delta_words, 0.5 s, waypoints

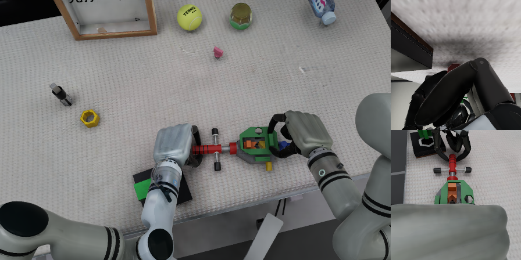R 178 721 221, -71 70 -1, -2 -1 100, 29, tips -17 96 111, -32 121 134, -29 87 77, -41 86 60, -60 81 54. L 14 758 208, 74 67 3, -5 1 100, 20, tips 16 95 109, 41 113 136, 36 84 80, 49 85 63, 64 81 53. Camera 770, 0 95 32, 100 0 0

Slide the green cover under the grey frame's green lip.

R right 1 down 6 near 2 tipnear 1 tipright 1 close 29t500500500i500500500 L right 0 tipaway 0 close 20t500500500l500500500
